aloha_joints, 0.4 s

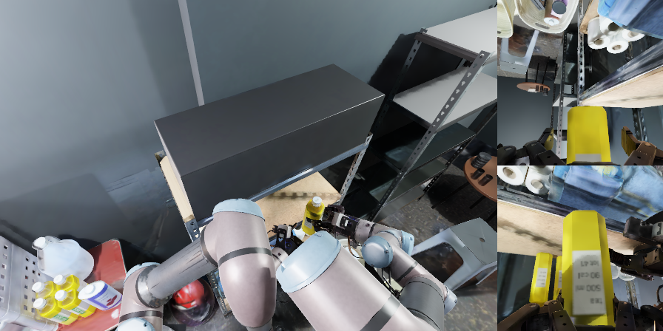R joints 36 -108 150 -99 -27 -125, 406 -236 158, 59 72 -37, -77 63 0, 54. L joints 9 -43 130 -243 -55 -13, 375 -216 80, 69 -65 -31, 69 73 0, 87. Camera -80 -4 989, 66 1 -75, -1 -100 -2
[0.164, -0.755, 2.262, -4.246, -0.955, -0.231, 0.99, 0.620, -1.880, 2.615, -1.730, -0.473, -2.187, 0.62]

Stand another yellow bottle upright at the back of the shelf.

[0.121, -0.762, 2.332, -4.298, -0.914, -0.253, 1.00, 0.685, -1.771, 2.622, -2.036, -0.417, -1.979, 0.16]
